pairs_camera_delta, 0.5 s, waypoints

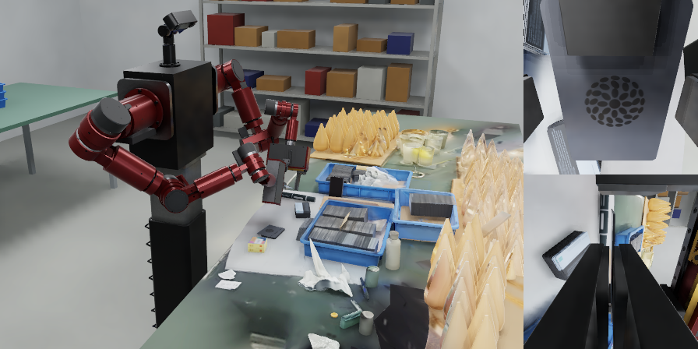R 71 39 1987, 28 12 95, 14 -99 9, 2. L 83 39 2024, -13 99 -8, -95 -11 29, 78. Camera 869, 0 -94 -34

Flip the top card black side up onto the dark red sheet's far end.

R: position x=+0 y=+0 z=+0 grip=-2 | L: position x=-3 y=-1 z=+1 rotation rx=+0.0 ry=+0.0 rz=+0.1 grip=-29
